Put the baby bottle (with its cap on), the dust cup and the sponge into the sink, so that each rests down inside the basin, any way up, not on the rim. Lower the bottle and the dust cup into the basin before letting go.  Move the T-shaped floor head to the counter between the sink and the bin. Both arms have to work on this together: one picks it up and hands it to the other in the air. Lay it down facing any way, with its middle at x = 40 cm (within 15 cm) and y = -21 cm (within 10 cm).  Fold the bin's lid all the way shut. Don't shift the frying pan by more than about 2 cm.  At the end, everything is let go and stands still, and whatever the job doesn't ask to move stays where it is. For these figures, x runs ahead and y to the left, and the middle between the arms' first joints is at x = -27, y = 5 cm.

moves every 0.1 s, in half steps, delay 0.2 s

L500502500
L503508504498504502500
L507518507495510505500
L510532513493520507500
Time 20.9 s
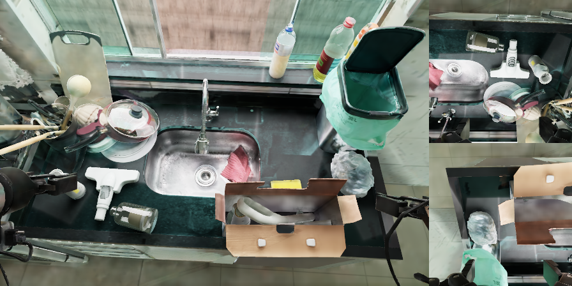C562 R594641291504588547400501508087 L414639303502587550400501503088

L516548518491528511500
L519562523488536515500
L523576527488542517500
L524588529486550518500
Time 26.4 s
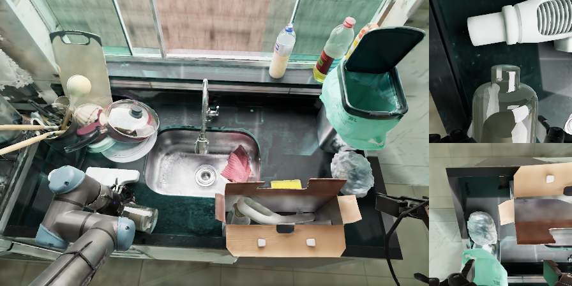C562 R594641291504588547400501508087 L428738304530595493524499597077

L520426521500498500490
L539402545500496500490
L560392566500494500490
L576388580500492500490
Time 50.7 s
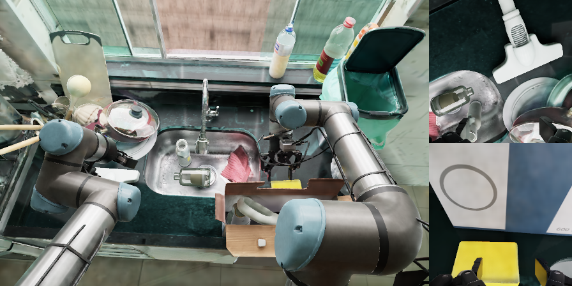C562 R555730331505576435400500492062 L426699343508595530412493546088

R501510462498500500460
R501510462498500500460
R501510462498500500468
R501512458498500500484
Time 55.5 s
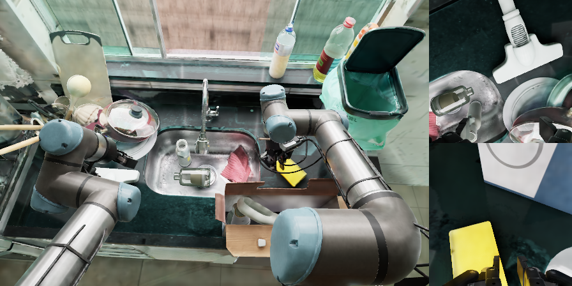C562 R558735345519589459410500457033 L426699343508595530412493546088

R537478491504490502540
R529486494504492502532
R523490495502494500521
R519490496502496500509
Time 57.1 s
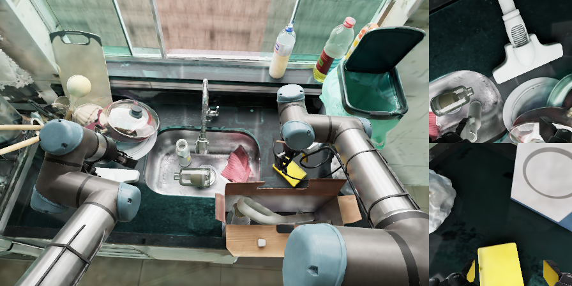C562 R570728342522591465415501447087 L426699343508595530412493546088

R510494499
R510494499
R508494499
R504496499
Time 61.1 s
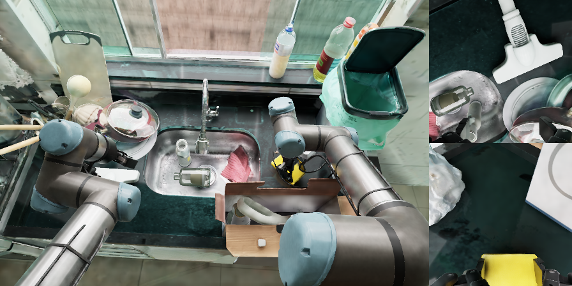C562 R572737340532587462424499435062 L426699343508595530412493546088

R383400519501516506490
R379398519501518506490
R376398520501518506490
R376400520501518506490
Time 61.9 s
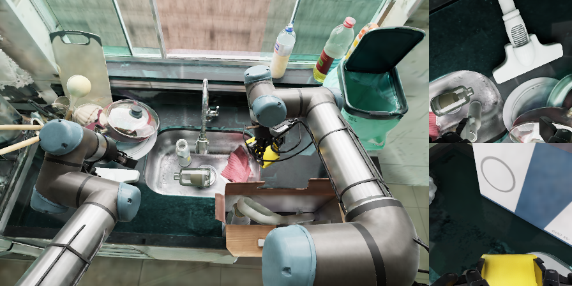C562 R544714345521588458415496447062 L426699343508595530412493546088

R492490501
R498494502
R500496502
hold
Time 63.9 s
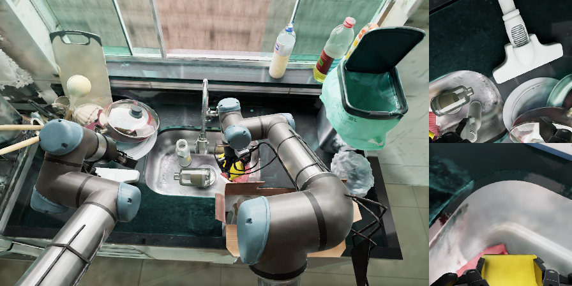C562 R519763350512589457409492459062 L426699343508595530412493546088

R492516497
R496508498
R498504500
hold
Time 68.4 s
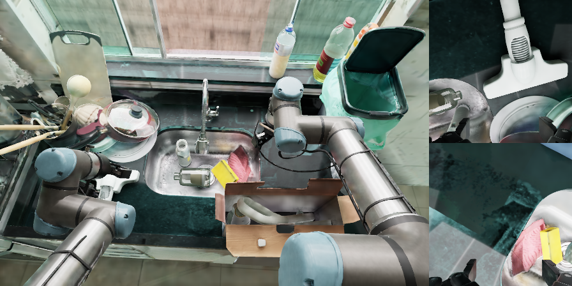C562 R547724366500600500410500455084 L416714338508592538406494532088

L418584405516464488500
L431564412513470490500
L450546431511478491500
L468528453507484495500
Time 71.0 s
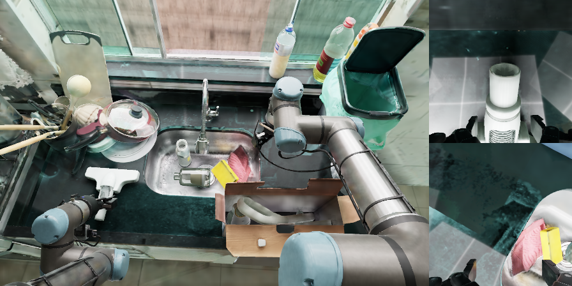C562 R547724366500600500410500455084 L399742322502587550400499506070

L502504502500500500460
hold
L502500502500502500460
L502498502500502500460
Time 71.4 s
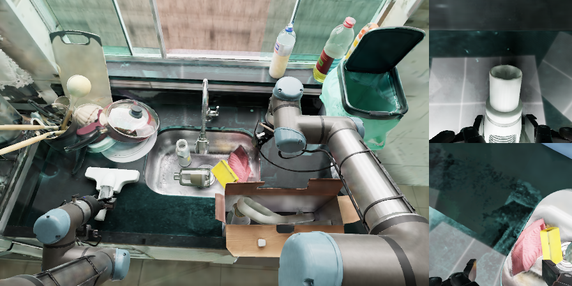C562 R547724366500600500410500455084 L399743322502587550400499506051

L502498502500502500460
L502498502500500500460
R484482496500498500493 L502474500
R469464492500498500493 L500450500
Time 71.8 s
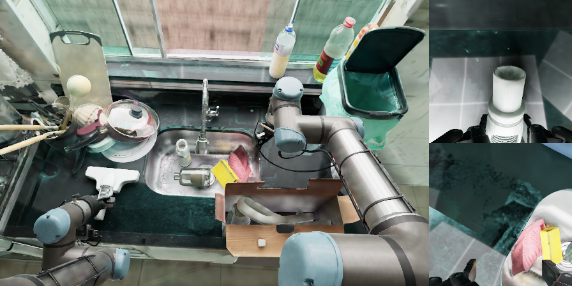C562 R547724366500600500410500455084 L399743322502587550400499506044

R445438487500498500493 L512424502500504500490
R427414485500496500490 L524406501500510500490
R414398481 L556390501500520500490
R404386478 L583380501500530498490
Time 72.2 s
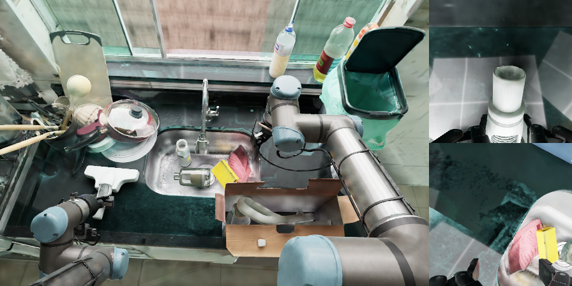C562 R544721365500600500411499455078 L400738322502587549400499507044

R398378475500496498500 L607372500500540498490
R394374474 L621366500500544498490
R393374472502496498500 L629364499500548500490
R420402480 L599396499502538500490
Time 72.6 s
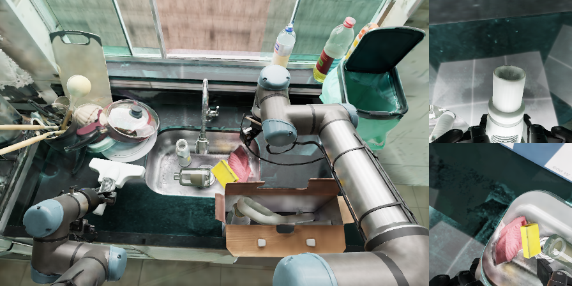C562 R533708362500600499411499453074 L408725323508587549402499518044

R420402478 L601396499502538500490
R418400477500496500500 L605394499502538500490
R408390476 L615382499500542500490
R400382475500496500500 L625374500500546500490
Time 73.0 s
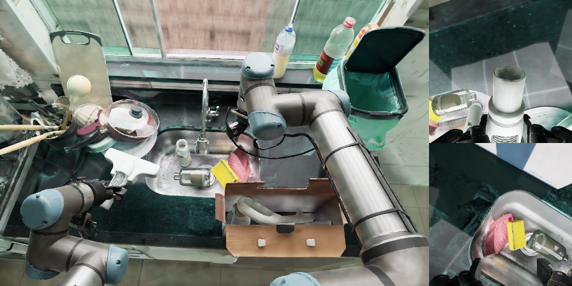C562 R522696359500600500412500452074 L422711323517587547406499535044

R396376475 L631368499500548500490
R420404480 L601398499500538500490
R418404477500496500500 L601396499500538500490
R416404477 L605392499500540500490
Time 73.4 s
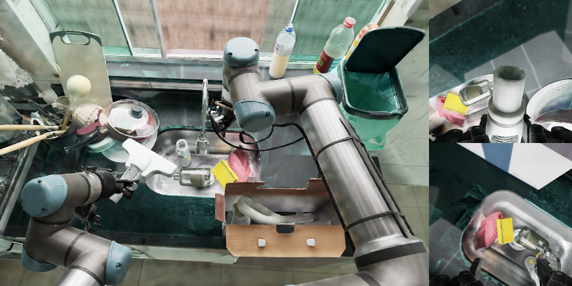C562 R512684357500600500413500451074 L434698323524587543413499549044

R408396476500496500500 L615382499500544500490
R400386475 L625372498500546500490
R397382473500496500500 L629368499500548498490
R420410480 L601398499502536498490
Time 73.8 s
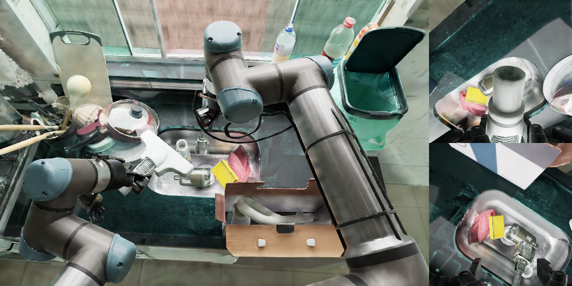C562 R501670354500600500414500450074 L449684323531587538424499565044

R420410478 L601398499502538498490
R428418481500496500500 L593406498500534500490
R428418481 L593406498500536500490
R444438485 L571430499500526500490
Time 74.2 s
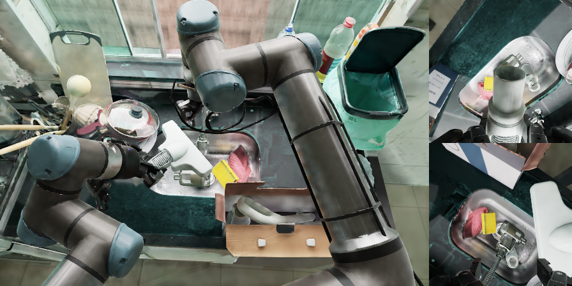C562 R490658351500600500414500448074 L462670323538587532436499577044

R461458489 L549452498500518500490
R477476493 L528474500500510500490
R488488496 L514486500
R494494499 L508494501
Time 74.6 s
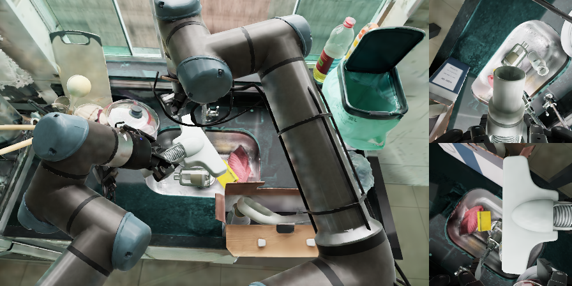C562 R484650350500600500415500447074 L471661323541587527445500584044

L504498501
R502502502
R504504502
R504504501
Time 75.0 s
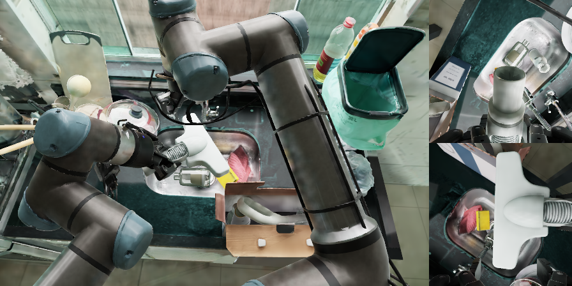C562 R482648349500600500415500447074 L473659323542587526447500585044

R504504501
R504504501
R504500501
hold
hold
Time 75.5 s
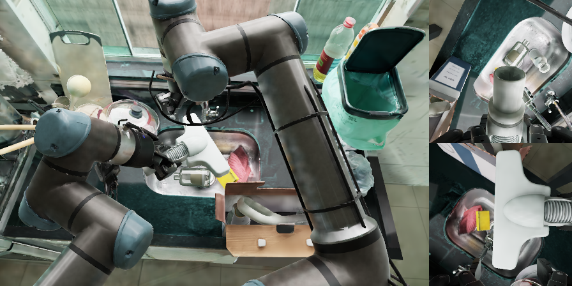C562 R482649349500600499415500447074 L473659323542587526447499585044

hold
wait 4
L499472506502496496490
L501444510505492493490
L501420510505492493490
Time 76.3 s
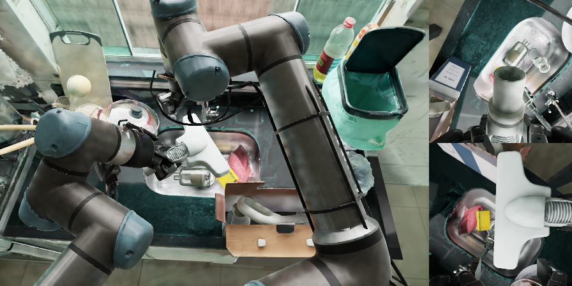C562 R482649349500600500415500447074 L473660323542587526447500585044

L501406508503494492490
L499424506503496494490
L500446502
L500468502
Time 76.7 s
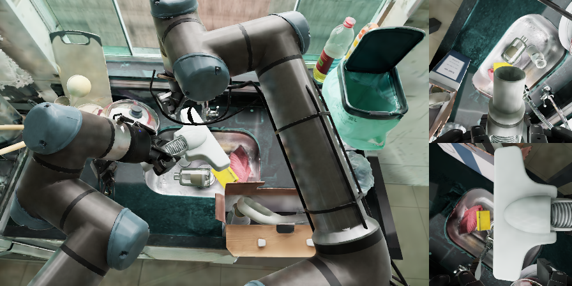C562 R482649349500600500415500447074 L473652324543585529445500583044

L500482500
L500490500
L500494500
hold
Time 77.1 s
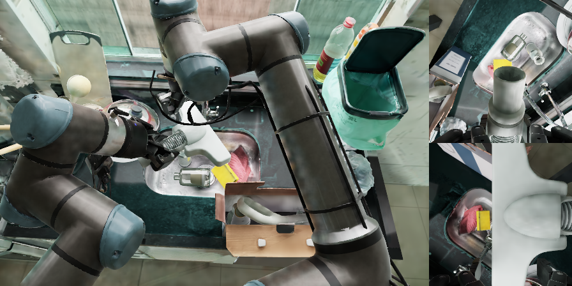C562 R482649349500600500415500447074 L473647324544585530444500583044

hold
hold
hold
hold
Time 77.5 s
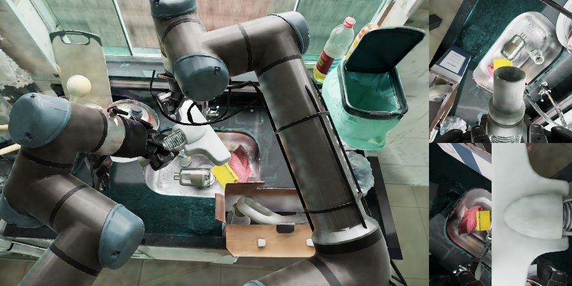C562 R482649349500600500415500447074 L473646324544584530444500583044

R500498500500500500460
R500498500500500500460
R500498500500500500460
hold
R500498500500500500460
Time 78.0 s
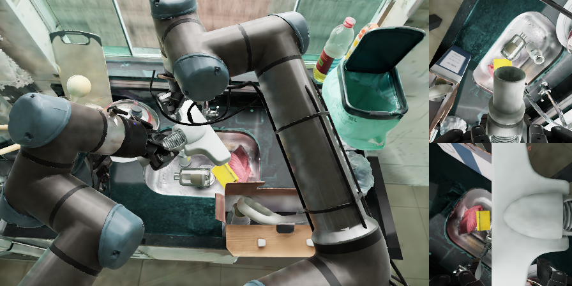C562 R482649349500600500415500447066 L473646324544584530444500583044

R502498502502500500460
R502498502502500500460
R502498502502500500460
hold
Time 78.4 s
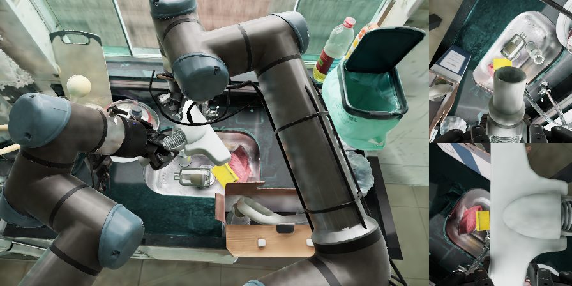C562 R482649349500600499415500447049 L473646324545584530444500583044

hold
hold
L500502500500500502540
L500502500500500502540
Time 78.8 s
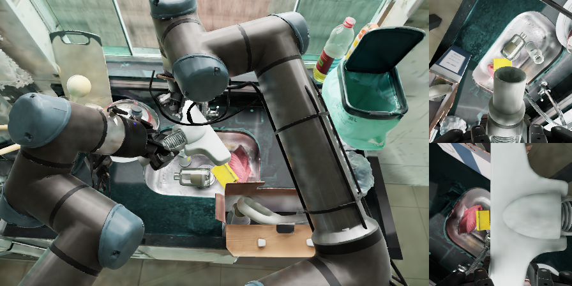C562 R482649349500600500415500447049 L473646324544584530444500583044

L500502500500500502540
L500500498498500500540
L502498500500500500538
L502498500500500500523
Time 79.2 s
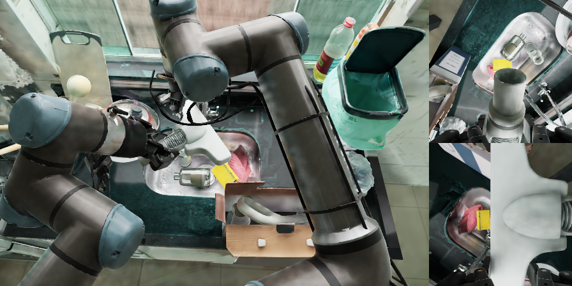C562 R482649349500600500415500447049 L472647324544585530444499583057

L502498500500500500509
hold
hold
hold
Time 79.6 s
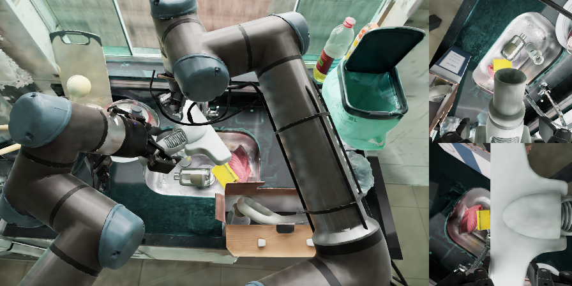C562 R482649349500600500415500447049 L473646324544585530444500583088

hold
R503508504500498500490
R513526522500494500490
R532554547500488500490
R555590576500480500490
R579630603498472500490
R607670623498466500490
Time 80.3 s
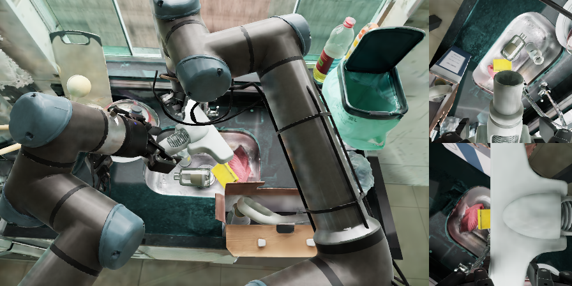C562 R484651351500600501416500445049 L473646324544585530444500583088

R634702632498460500490
R612664603498468500490
R630682602500464500490
R649700594500460500490
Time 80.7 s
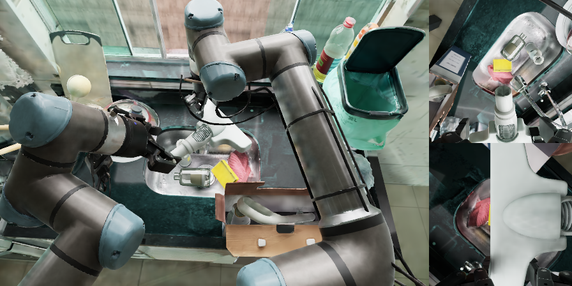C562 R495669365500600500424500435049 L473646324544585530444500583088

R622662572500468500490
R643686567500464500490
R660700557500460500490
R630662543498468498490
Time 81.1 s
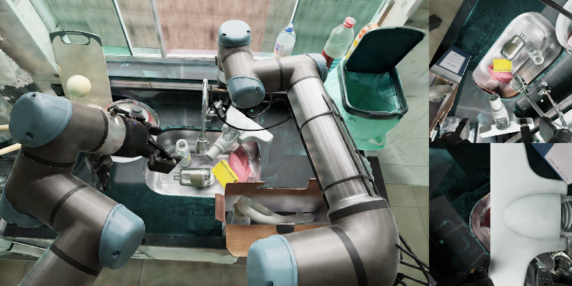C562 R511690377500600500435500424049 L473646324544585530444500583088

R647678533498464498490
R653682520498464498490
R664692509500460500490
R664690497500460500490
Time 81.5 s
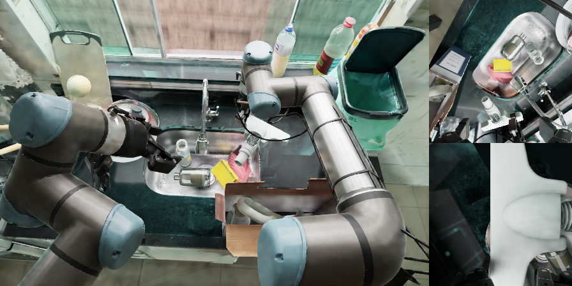C562 R526708382500600500445500416049 L473646324544585530444500583088

R649672489500464500490
R623644482500470500490
R591606484500478500490
R558570487498486500490
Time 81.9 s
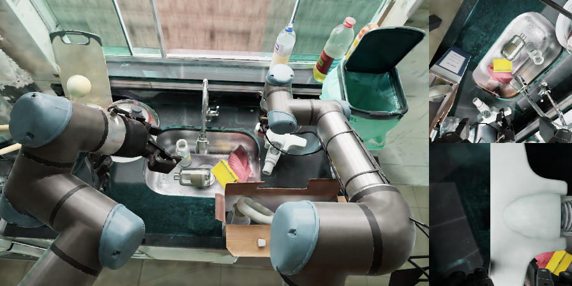C562 R547733383500600500461500408049 L473646324544585530444500583088

R534542490498492500490
R517524494
R508514497
R504510499
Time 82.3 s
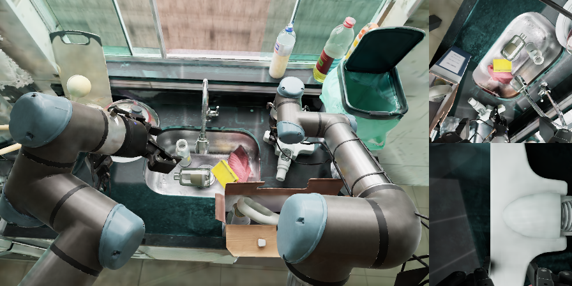C562 R556742382500600500468500405049 L473646324544585530444500583088

R502508498
R502506498
hold
hold
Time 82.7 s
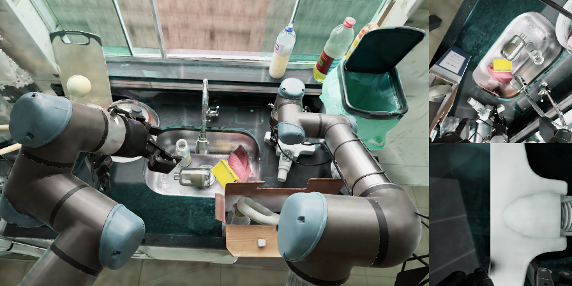C562 R557743381500600500469500405049 L473646324544585530444500583088

hold
hold
hold
R498498502500500500523
R498498502500500500523
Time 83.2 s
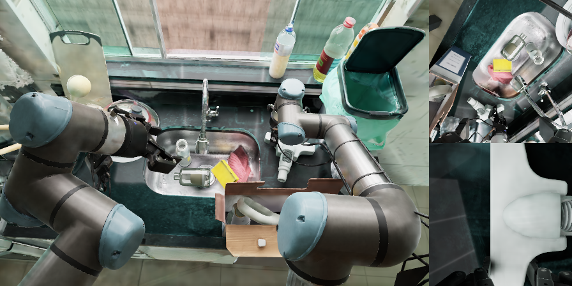C562 R557744381500600500469500405049 L473646324544585530444500583088

R498498502500500500523
R498496502500500500523
R500470500502500500516
R500442500
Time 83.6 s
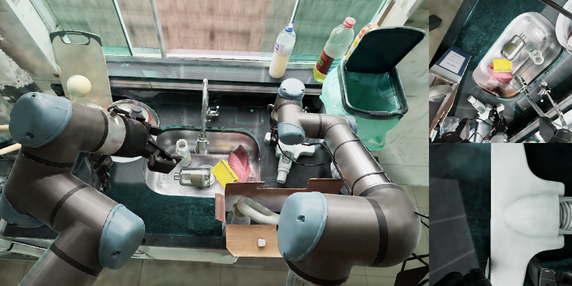C562 R557744381500600500469500405063 L473646324544585530444500583088

R510398497504498499484
R521360495508498499484
R537338491514494498484
R554326487519494496490
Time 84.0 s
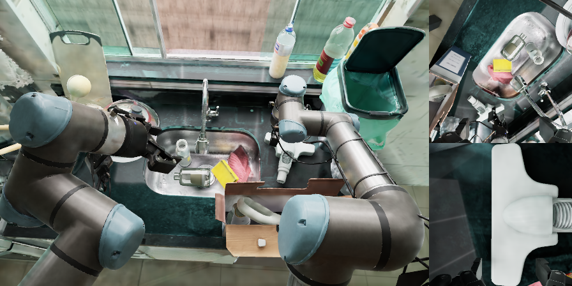C562 R557738381500600500469500405071 L473646324544585530444500583088

R548364488516494498500
R555364483519494496500
R559362481521492497500
R565348480523492495500
